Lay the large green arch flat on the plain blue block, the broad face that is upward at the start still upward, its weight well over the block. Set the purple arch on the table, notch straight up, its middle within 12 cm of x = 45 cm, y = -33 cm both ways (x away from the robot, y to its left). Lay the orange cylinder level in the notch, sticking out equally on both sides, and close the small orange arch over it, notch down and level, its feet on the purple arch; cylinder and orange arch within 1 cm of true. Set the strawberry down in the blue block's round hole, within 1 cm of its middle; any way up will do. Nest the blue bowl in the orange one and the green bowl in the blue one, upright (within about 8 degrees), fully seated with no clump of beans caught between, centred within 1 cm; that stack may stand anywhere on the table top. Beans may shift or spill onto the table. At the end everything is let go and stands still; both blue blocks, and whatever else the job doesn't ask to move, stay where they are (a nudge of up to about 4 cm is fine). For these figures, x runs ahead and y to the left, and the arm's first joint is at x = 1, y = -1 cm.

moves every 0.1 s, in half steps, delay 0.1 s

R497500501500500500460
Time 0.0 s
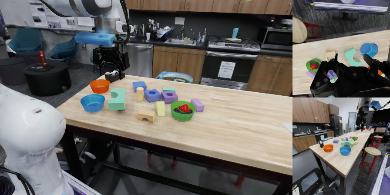C529 R467567405500600496409502542089e413481301

R497502501500500500460
R475516516499496497460
R452528531498494495461
R434540543498492493471
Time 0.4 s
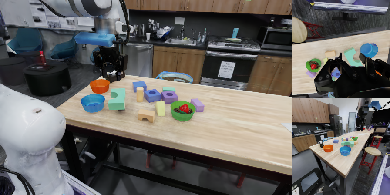C529 R466568405501600496409502541060e413481301

R423546550497492490481
R420548551499492491491
R422546552498494493500
R422546552498494493500
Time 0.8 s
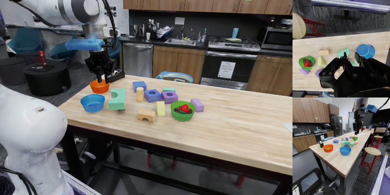C529 R455574412507600495407508535035e414480304

R424546552498494493500
R424546552498494493500
R424546552498494493500
R424546552498494493500
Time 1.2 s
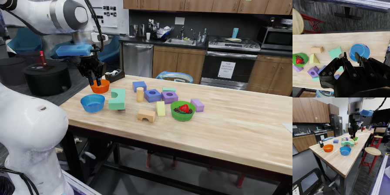C529 R444581418512599495406513530035e415479310

R426544553498494493500
R427542556499494491500
R428540558499494491500
R435538557499494491500
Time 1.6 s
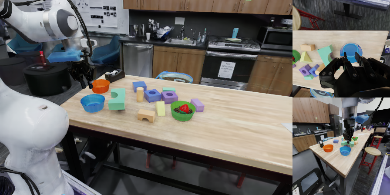C529 R434587424515599495405515527035e416477316

R450530547498496493500
R458524542498496493500
R467520536498498493500
R470516533500498494500
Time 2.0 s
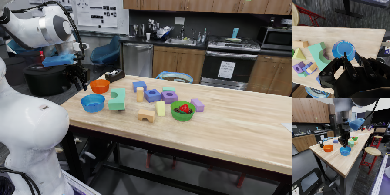C529 R425593430519598495404519522035e417476325

R473514530
R477510527
R482508523500500496500
R483506521
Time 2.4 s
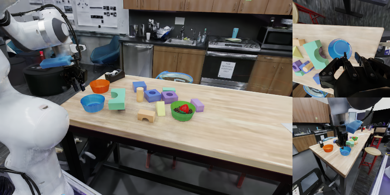C529 R421595432520598495404521521035e417476329

R483506521
R483506521500500496500
R484506520
R487504517
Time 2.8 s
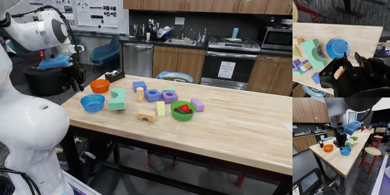C529 R419596434521598495405522520035e418476332

R492502514
R496500511
R498498512
R496498509
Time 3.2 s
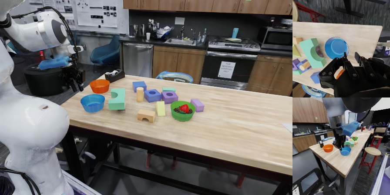C529 R418597435522597495405523520035e418476334

R498498506
hold
hold
hold
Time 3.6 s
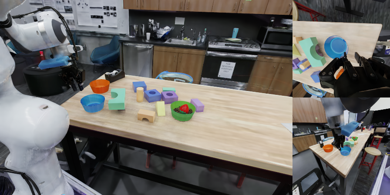C529 R418597436522597495405523521035e418476335

R501498496
R501498496
R501498496
R501498496
R501498496
R501498496
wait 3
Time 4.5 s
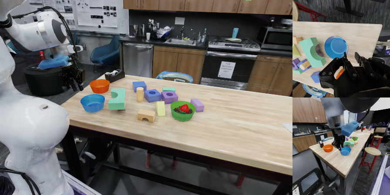C529 R418597436522597495405523521035e419476335

R503502497
R506506496
R510536495
R516564493
R517576494
R516578498
R514564503
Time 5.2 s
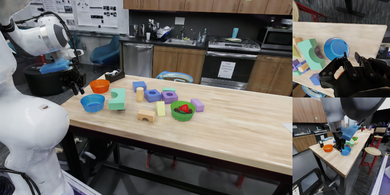C529 R419602434524597493405525520035e419477338

R512548507
R510534508505500504500
R509524505505498504500
R507518505506500502464
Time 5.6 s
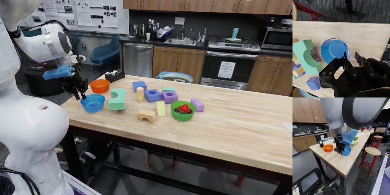C529 R420608434524597493405525520035e421477342

R507514505506500502464
R507512505506500502468
R507512505505500504478
R507512503505500504488
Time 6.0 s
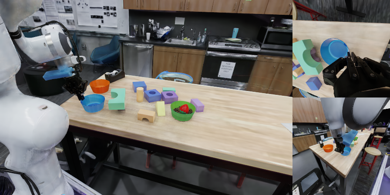C529 R420609435524597493405524520007e421477342

R506512500
R504510500
R505510498
R503510497
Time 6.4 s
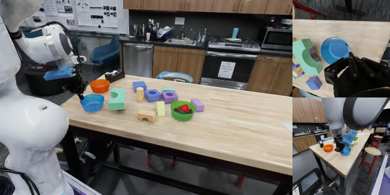C529 R420609435523597495405524520001e421477342

R503510497
R503510497
R503510497
R503502497
R503492497
R503476497
R503458497
R501446496
R500436494
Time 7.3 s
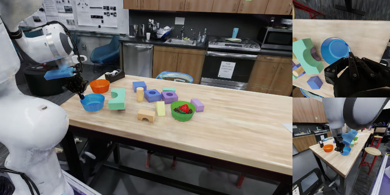C529 R421608436523597496405523521001e421477341

R499446491
R497458490
R495470490
R494480489495496502499
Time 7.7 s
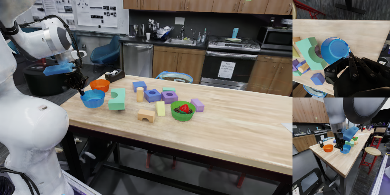C529 R422603436523597497405523522001e419477337

R493482491495496502499
R492484493
R493486495
R494492498
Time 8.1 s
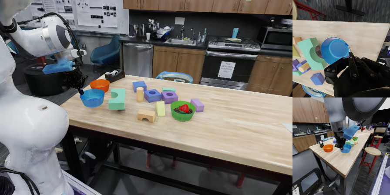C529 R421601435523597496405523520001e419476336

hold
hold
hold
hold
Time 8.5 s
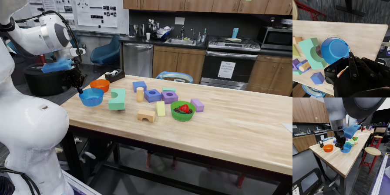C529 R421600435523597496405523520001e419476335

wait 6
R499494508
R499486515500496500499
R498470527500492500499
R496456537498488499499
R496430561498480499499
R494412583498472499499
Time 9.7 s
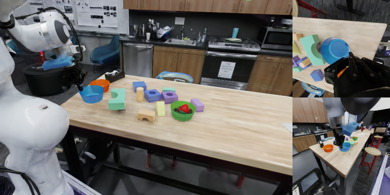C529 R421596438523597497404523516001e419476335

R495420597498468499499
R495436603498466499499
R498456600497468497499
R498478604497466497499
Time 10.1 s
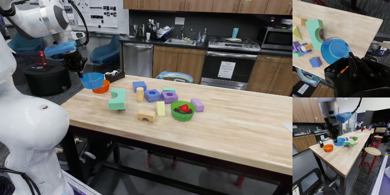C529 R419584448522597500403522503001e420477337

R499492609497466497499
R498500611497466497499
R497516608497468497499
R497528604499468497499
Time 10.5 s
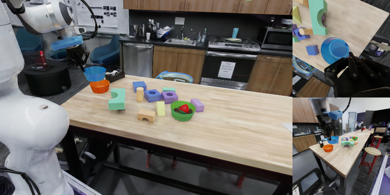C529 R418581463523597504404523485001e423479348

R496550588499474497499
R497566576501478498499
R497576557503484499499
R497576542504490500499
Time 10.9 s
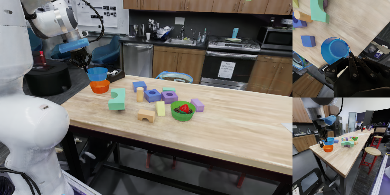C529 R418587472523597504406523474001e426482358

R499566532505494498499
R499552525505496498499
R498540523507498498499
R497532520507500498499
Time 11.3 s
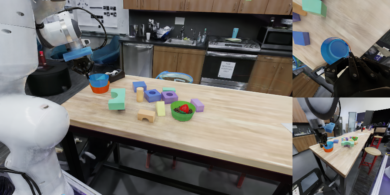C529 R418599475522597504408522468001e428485366

R497526518509502499499
R498522516510502497499
R496520516510504497499
R497522514510504497499
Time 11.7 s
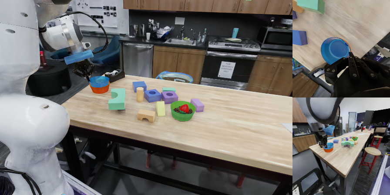C529 R418602476522597504408522468001e429487368

R498520512507502498499
R498520512507502498499
R498514512507502498499
R498508512509502499499
